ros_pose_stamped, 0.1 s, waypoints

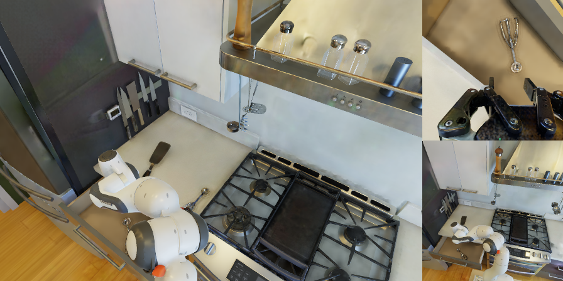R 321 503 66, 2 -1 -100, -66 75 -2, 55. Camera -29 -202 1164, 59 40 -70, 57 -82 0
pose: {position: {x: 0.3209, y: 0.5030, z: 0.0664}, orientation: {x: -0.354, y: 0.935, z: -0.007, w: 0.008}}
gripper: {position: 0.0552}

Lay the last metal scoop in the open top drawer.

pose: {position: {x: 0.3513, y: 0.4681, z: 0.0863}, orientation: {x: -0.281, y: 0.960, z: -0.002, w: 0.000}}
gripper: {position: 0.0547}
